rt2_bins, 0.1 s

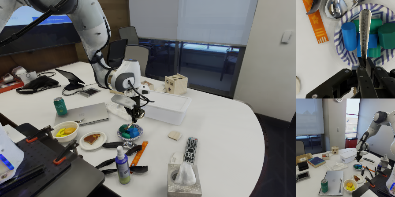R 545 -158 109, -2 0 -100, 7 100 0, 10. Camera -45 -646 659, 73 49 -48, 54 -84 -3

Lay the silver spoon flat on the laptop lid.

0 125 139 128 127 127 124 254
